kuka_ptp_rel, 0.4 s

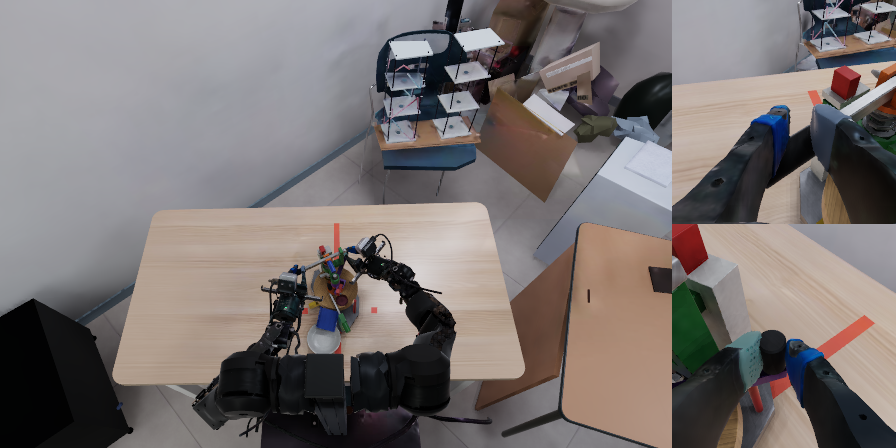R joints 42 21 -60 36 32 30 19, 427 -38 137, 60 73 -33, 77 -63 -1, 14. L joints 1 -31 37 98 -28 25 -6, 348 95 203, 97 -20 -13, -21 -98 0, 11. Camera -131 -18 1224, 52 1 -86, -2 -100 -2

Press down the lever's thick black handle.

R: GRIP(0.0)
L: PTP_REL {A1 -0.44, A2 1.95, A3 0.48, A4 -3.95, A5 0.45, A6 -0.74, A7 -2.66}
L: GRIP(10.8)
